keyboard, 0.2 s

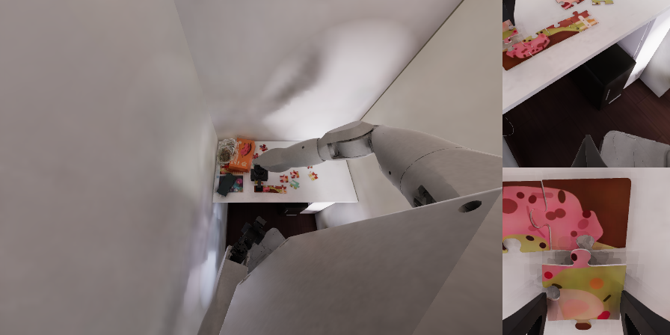R 47 952 377, 1 100 0, -100 1 4, 51. L 44 847 104, 47 63 62, 79 1 -61, 0. Base. Head -38 65. Camera 983, 0 90 44, 100 0 0

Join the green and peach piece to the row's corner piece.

R> f6 x5
